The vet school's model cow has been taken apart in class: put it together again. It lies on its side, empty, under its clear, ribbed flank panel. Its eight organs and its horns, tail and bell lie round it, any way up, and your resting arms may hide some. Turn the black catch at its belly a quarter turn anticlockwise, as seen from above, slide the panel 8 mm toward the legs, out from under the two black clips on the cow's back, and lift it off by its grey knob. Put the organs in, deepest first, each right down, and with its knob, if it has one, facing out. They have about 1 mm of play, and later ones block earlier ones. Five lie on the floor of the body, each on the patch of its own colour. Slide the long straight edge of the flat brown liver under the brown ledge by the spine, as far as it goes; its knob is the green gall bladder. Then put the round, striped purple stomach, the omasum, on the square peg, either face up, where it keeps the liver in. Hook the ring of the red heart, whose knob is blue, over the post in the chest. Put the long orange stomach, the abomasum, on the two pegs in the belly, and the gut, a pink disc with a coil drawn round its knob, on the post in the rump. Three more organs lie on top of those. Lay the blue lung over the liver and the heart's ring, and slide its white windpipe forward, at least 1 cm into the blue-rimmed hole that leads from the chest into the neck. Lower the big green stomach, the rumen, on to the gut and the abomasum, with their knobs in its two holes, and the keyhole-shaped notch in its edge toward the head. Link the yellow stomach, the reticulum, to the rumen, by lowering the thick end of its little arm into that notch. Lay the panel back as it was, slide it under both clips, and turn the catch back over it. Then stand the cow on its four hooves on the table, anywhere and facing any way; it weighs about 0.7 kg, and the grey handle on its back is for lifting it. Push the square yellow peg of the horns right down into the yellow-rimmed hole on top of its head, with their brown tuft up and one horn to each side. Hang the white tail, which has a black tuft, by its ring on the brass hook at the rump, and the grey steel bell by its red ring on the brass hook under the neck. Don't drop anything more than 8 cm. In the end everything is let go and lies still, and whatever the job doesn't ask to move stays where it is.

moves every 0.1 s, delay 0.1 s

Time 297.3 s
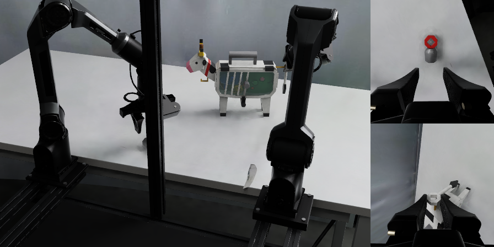C529 R576646600479570568501570429025 L469671548487598517417499444046

R512499503501502498490
R512499503501503499490
R511498503501502498490
R509498502
R508498502
R506499501
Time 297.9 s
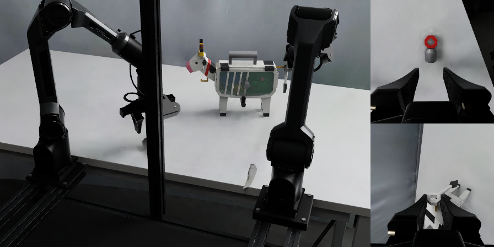C529 R576646601479570569501570429025 L469671548487598517417499444046

R504500500
R502500500
hold
hold
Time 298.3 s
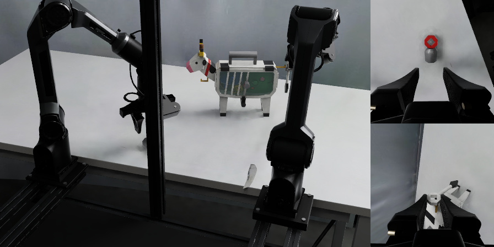C529 R577646601479570569501570429025 L469671548487598517417499444046

hold
R498500499500502500490
R495500498
R495501498
R496500497
R496499497
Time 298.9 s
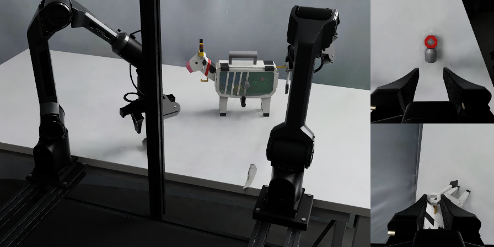C529 R578646601481570569500570428025 L469671548487598517417499444046

R497498498
R497498498
R497497498
R498498499
